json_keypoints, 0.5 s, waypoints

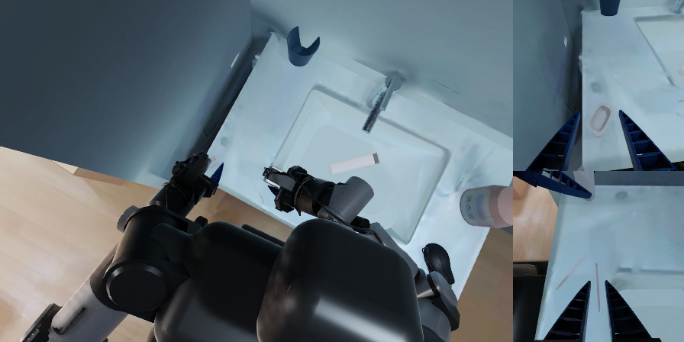R 219 81 131, 0 58 -81, 100 0 0, 21. L 202 261 149, 80 -10 -58, -13 -99 0, 54. Camera 119 89 1173, 11 5 -99, 42 -91 0
{"right": {"points": [218.9, 11.6, 228.2, 198.5, 81.3, 130.6, 239.3, 81.2, 130.5]}, "left": {"points": [105.0, 273.5, 218.7, 196.8, 224.3, 148.5, 206.3, 298.0, 148.5]}}

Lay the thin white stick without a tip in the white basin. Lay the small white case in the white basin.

{"right": {"points": [218.6, 11.9, 224.0, 199.4, 80.7, 125.7, 237.1, 80.7, 125.6]}, "left": {"points": [105.6, 273.1, 219.2, 197.6, 225.4, 149.0, 206.8, 295.8, 149.2]}}
